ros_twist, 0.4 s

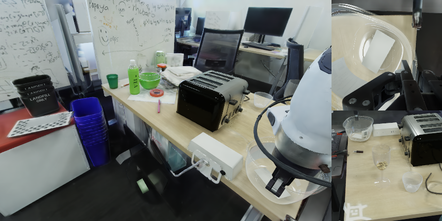R 266 140 106, 1 -29 -96, -1 96 -29, 11. Camera 263 514 468, 65 -54 -54, -63 -78 3

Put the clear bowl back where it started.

twist: {linear: {x: 0.111, y: -0.150, z: 0.013}, angular: {x: 0.00, y: 0.00, z: 0.00}}
gripper: {position: 0.000}
